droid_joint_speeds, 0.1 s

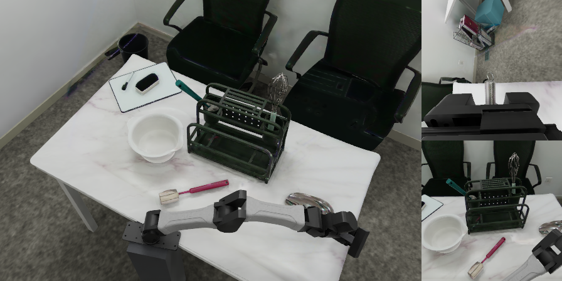R joints -82 156 144 -30 -18 43, 166 -642 42, 39 -65 -65, -73 21 -65, 16. Camera -473 -314 1302, 58 12 -81, 21 -98 0

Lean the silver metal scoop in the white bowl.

[-0.01, -0.01, 0.25, -0.28, 0.00, -0.03, 1.00]
